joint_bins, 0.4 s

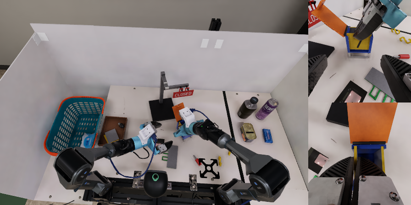R joints 35 81 -49 -6 31 10, 297 -90 107, 46 27 -85, 51 -86 0, 5. L joints -36 81 -20 38 -39 -22, 246 6 117, 48 -80 -35, -86 -52 0, 96. Camera -142 44 952, 57 2 -82, 6 -100 1

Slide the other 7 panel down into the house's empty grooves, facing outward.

128 129 129 127 127 129 0 128 128 128 128 128 128 255
